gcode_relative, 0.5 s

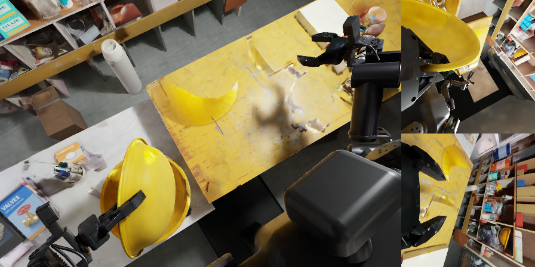R 481 -452 363, 76 30 -58, 37 -93 2, 103. L 287 324 489, 18 -94 -28, -42 -33 84, 17. Camera 199 179 1153, 22 -14 -97, -51 -86 0

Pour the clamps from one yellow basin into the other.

T2 G91 G1 X4.9 Y13.9 Z-2.0 A-2.8 B1.2 C4.5 S0.0
